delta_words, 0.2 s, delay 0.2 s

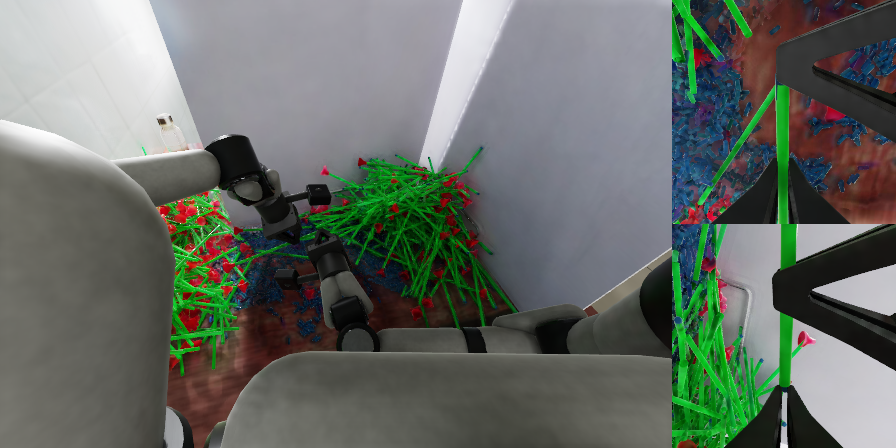R -29 437 398, -24 13 96, -28 -96 5, 3. L -88 446 390, 27 96 7, 28 -1 -96, 5. Base. Camera 594, 0 72 70, 100 0 0

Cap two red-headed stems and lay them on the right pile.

R up 1 tipaway 0 open 18 L right 1 up 1 away 1 tipaway 0 close 5 B500500500
